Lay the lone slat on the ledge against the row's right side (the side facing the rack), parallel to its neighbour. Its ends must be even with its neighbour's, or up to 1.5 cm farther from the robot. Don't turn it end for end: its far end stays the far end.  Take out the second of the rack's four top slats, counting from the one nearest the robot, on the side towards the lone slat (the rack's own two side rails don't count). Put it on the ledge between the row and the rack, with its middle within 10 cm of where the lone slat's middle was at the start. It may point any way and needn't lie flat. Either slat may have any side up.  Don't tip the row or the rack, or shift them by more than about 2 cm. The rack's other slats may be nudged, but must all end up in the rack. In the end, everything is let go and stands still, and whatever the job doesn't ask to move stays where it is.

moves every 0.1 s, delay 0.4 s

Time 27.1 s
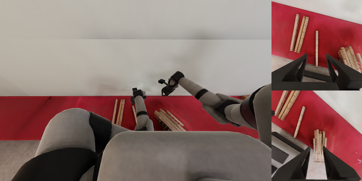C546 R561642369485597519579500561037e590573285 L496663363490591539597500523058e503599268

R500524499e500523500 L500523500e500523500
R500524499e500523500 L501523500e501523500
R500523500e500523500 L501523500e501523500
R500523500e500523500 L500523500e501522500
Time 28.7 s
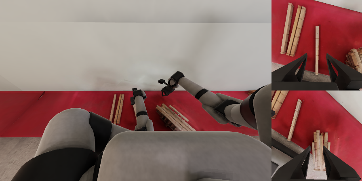C546 R560642369485597519579500561037e590573285 L496664363490591539597500523058e503599268

R500524499e500523500 L501523500e501523500
R500523499e500523500 L500523500e500523500
R501523500e500523500 L500523500e500523500
R500523500e500523500 L501522500e501522500
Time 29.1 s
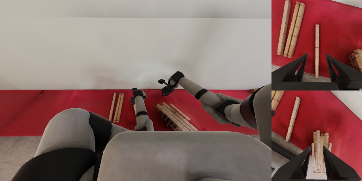C546 R560642369485597519579500561037e590573285 L496664363490591539597500523058e503599268

R500523499e500523500 L501523500e501522500
R500523499e500523500 L500523500e500522500
R500523499e500523500 L500523500e500522500
R500524499e500523500 L501522500e501522500
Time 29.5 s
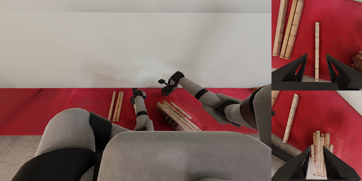C546 R560642369485597519579500561037e590573285 L496664363490591539597500523058e503599268

R500524499e500523500 L500523499e501523500
R500524499e500523500 L500523500e500523500
R500523499e500523500 L500522500e500522500
R501523500e500523500 L501522500e501522500
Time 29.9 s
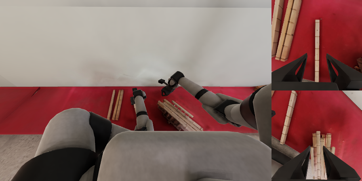C546 R560642369485597519579500561037e590573285 L496664363490591539597500523058e503599268

R500524499e500523500 L501523500e501522500
R500518499e500517500 L500517500e500517500
R501512499e500511500 L500511500e500511500
R500507499e500506500 L501506500e501506500
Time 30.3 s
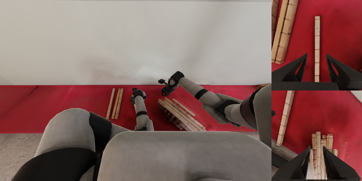C546 R560642369485597519579500561037e590573285 L496664363490591539597500523058e503599268

R499505500e500505500 L501504500e501505500
R499504500e500505500 L500504500e501506500
R499505500e501505500 L499504500e501507500
R501506499e501506500 L499505500e501506500
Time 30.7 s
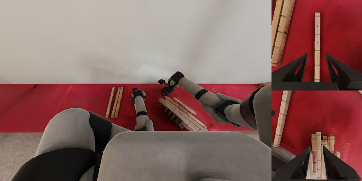C546 R560643369485597519579500561037e589573285 L496664363490591539597500523058e503599268

R501506499e501505500 L500504500e501505500
R501505499e501504500 L500504500e501505500
R500505500e501505500 L500504500e501506500
R500505499e501506500 L500505500e501507500
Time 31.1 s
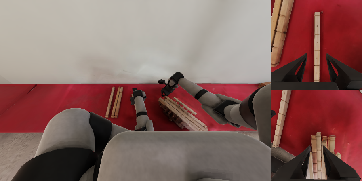C546 R560643369485597519579500561037e589573285 L497664363491591540597500523058e503599268

R501506499e501506500 L500505500e501507500
R501506499e501505500 L500505500e501505500
R501504500e501504500 L500504500e501505500
R500504499e501504500 L500504500e501506500
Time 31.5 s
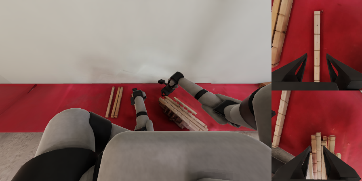C546 R560643369485597519579500561037e589573285 L497664363491591540597500523058e503599268

R500505499e501505500 L499504500e502506500
R501506499e501506500 L500505501e502506500
R502506499e501505500 L499504500e501505500
R501505500e501504500 L500503500e501505500
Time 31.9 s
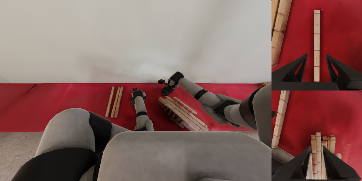C546 R560643369485597519579500561037e589573285 L497664363491591539597500523058e503599268

R501504500e501503501 L501503500e501505500
R500503499e501503500 L501503500e502505500
R500503499e501503500 L500502500e502504500
R500503499e501503500 L499502501e502505500
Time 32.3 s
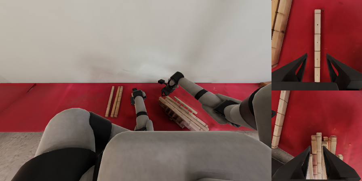C546 R560643369485597519579500561037e589573285 L496664363490591540597500523058e503599268

R501503499e501503500 Le502504500
R500502499
R500502499
hold
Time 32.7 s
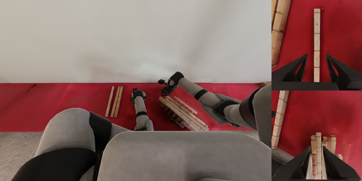C546 R560643369485597519579500561037e589573285 L497664363491591539597500523058e503599268

hold
hold
L502510493
L504518488
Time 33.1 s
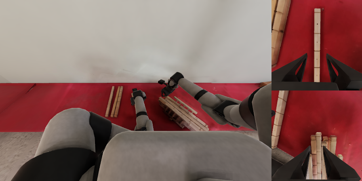C546 R560644369485597519579500561037e589574285 L497665363491591539597500523058e503599267

L505523483499499500500
L503524485
L502519491
L501515495e505500499
L500511496e505499499
L502510496
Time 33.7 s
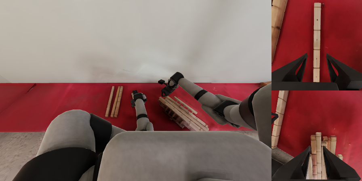C546 R560644369485597519579500561037e589574285 L498669360490591540597500524058e504600265

L504509498
L503510499
L502510499
L502508501
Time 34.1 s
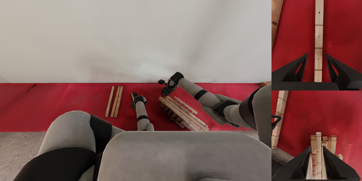C546 R560644369485597519579500561037e589574285 L497674358488591540597502524058e504600265

L502504502
L502502501
L502502501
L502502501
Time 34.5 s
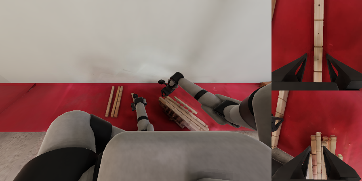C546 R560644369485597519579500561037e589574285 L497678357489591539597502524058e504600265

L502501501
hold
hold
hold
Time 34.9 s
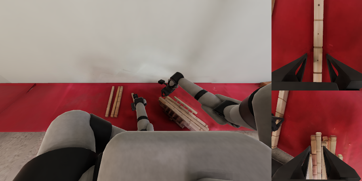C546 R560644369485597519579500561037e589574285 L497678358489591539597502524058e504600265

hold
hold
hold
L500502499
L500502499
hold
L500502499
L500502499
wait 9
L500501500500500500460
L500501500500500500460
L500502500500500500460
L500502500500500500476
L500501500500500500477
L500501500500500500477
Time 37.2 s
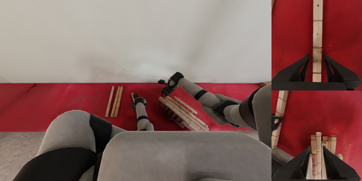C546 R560644369485597519579500561037e589574285 L498678358489591539597501524034e504600266

L500501500500500500477
L491488505500501500490
L482474510500503500490
L472475518501506501490
L468483523502508501490
L468491519501507502490
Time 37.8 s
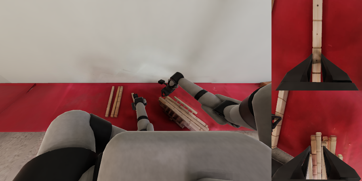C546 R560644369485597519579500561037e589574285 L498678358490592539597500524023e503600266

L465497516500507502490
L467498519501508501490
L467498519501507502490
L469501518501507502490
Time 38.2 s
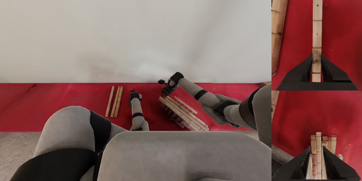C546 R560644369485597519579500561037e589574285 L491670363495591540599498517023e499601268

L474503517501507501490
L475503515501505501490
L478501514501504501490
L489499510
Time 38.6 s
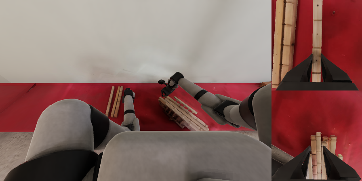C546 R560644369485597519579500561037e589574285 L477670369498591540600500506023e487601273

L491501508
L492505506
L491505506
L492503506
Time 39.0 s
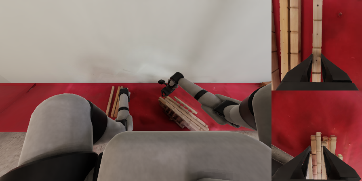C546 R560644369485597519579500561037e589574285 L470672373501592540600500499023e479600278

L494502507501501501490
L494502507
L492503506
L493501506
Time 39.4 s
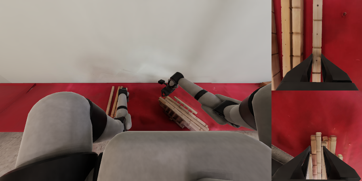C546 R560644369485597519579500561037e589574285 L467674375501592540600500499023e477598280

L495499505
L498498504
L498499503
L499499503
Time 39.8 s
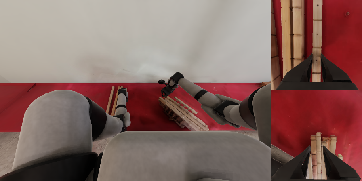C546 R560644369485597519579500561037e589574285 L465676376501592540600500498023e476596282

L499499503
L498499502
hold
hold
hold
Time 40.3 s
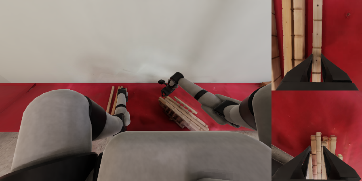C546 R560644369485597519579500561037e589574285 L465676377500591540600500498023e476596283

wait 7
L500502500
hold
hold
hold
hold
B505501500
B510501500
B514501500
B517501500
B517501500
B517501500
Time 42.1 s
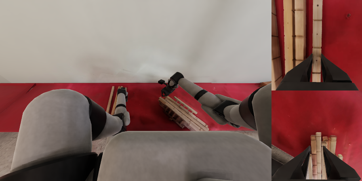C546 R560644369485597519579500561037e589574285 L464676377500591541600501498023e476596283

B517501500
B517501500
B513501500
B509500500
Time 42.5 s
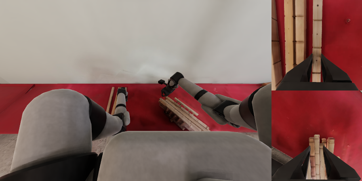C546 R560644369485597519579500561037e589574285 L464675377500591541600501498023e475596283

hold
hold
hold
hold
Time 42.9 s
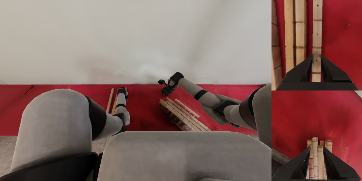C546 R560644369485597519579500561037e589574285 L464675377500591541600501498023e475596283

hold
L498505500
L496508501
L496508501
L496505503
L497503502
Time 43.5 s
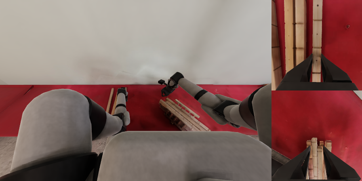C546 R560644369485597519579500561037e589574285 L464676377500591541600501498023e475595283

L497502500
L498502498500500500514
L498503498500500500513
L497502499499500501512
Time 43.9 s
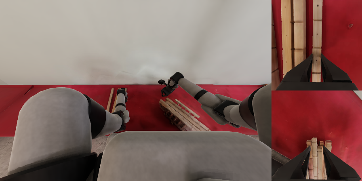C546 R560644369485597519579500561037e589574285 L464678378501591541600500497023e475594285

L499504497
L499503498
hold
hold
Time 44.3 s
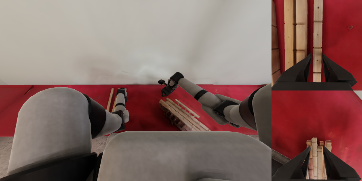C546 R560644369485597519579500561037e589574285 L463678378501591542600500498034e475594285

L499500499503501505500
L500499498506502510500
L501503493507502513500
L501508488506501513500
L501507489506501513500
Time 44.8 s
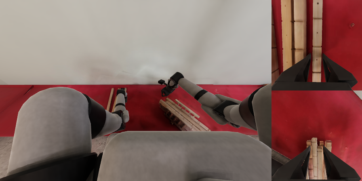C546 R560644369485597519579500561037e589574285 L463678378500591542600501498035e475594284

L502502494507501513500
L503500496507501513500
L503501495507501513500
L499502496504501507505
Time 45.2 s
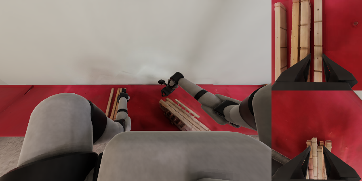C546 R560644369485597519579500561037e589574285 L461677377485585551598519496035e477600277

L495503497501500502505
L490499501500500500511
L489499502500500500509
L489499501500500500505
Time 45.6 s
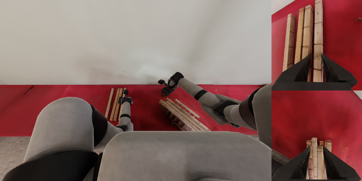C546 R560644369485597519579500561037e589574285 L462676375472576558593536498036e479604272

L491500501500500500507
L492500501500500500507e503501500
L493501500e504501500
L493500500
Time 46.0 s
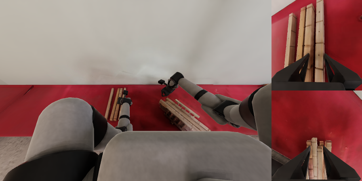C546 R560644369485597519579500561037e589574285 L459676375472576559593536498047e479604271

L497501501
L497502501
L499502501
L499502500
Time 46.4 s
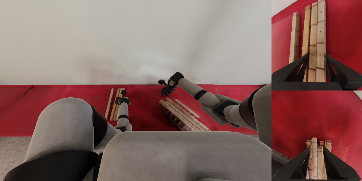C546 R560644369485597519579500561037e589574285 L455676375470576558593537498053e478604271

L499502500
L500503499
L499503499
hold
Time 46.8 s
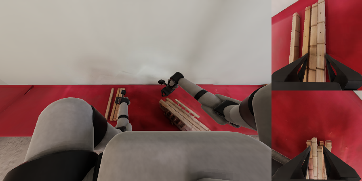C546 R560644369485597519579500561037e589574285 L455675375471576559593537498053e478604271

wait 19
R493514504503500497500 L503497500
R486527508505500494500 L507492500
R483529506504499495500 L507491501
R484528502502498496500 L505482499
R490525506504499496500 L499472496
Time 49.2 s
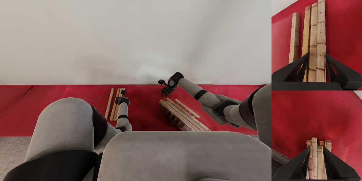C546 R560644369485597519579500561037e589574285 L454676375472576559593536498053e478604271

R491522506504500496500 L498470498500501499500
R492519501 L488475494500500496500
R496516500 L482478488499500492500
R500515501 L478477486499500491500
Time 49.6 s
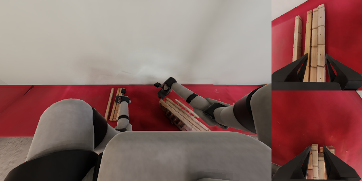C546 R556653372493596525578490561037e582580286 L455669375472576559593536498053e478605268

R500511500 L486486491499500494500
R500509499 L487487491500500494500
R501509499 L485483489499500492500
R502512498 L478474489500500492500
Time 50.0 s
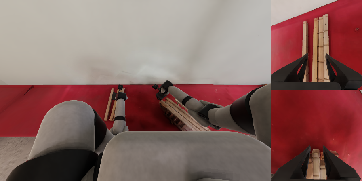C546 R554660373495596528578486561037e578583286 L450657373477577559595530497053e474608264

R502510498 L485484493500500495500
R502505497 L488483494501500494500
R503501498 L487479491500501491500
R504501496 L479474490500500492500
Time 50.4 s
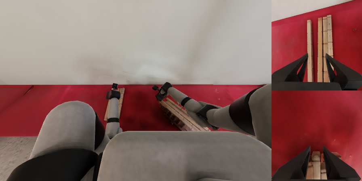C546 R554663372495596528578486561037e577583286 L443650369484580558598522497053e467609261

R505503497 L484482494500500495500
R503503496 L493485497501501495500
R503502497 L495487496500501494500
R503502496 L490486496500500495500
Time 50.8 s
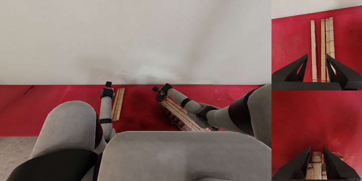C546 R554664371495596528578486561037e577584285 L437644365491581558599513497053e461609259

R504503496 L492488497501500496500
R503503496 L498490499501501497500
R503504497 L499494498500501497500
R503504497 L499494499500501497500
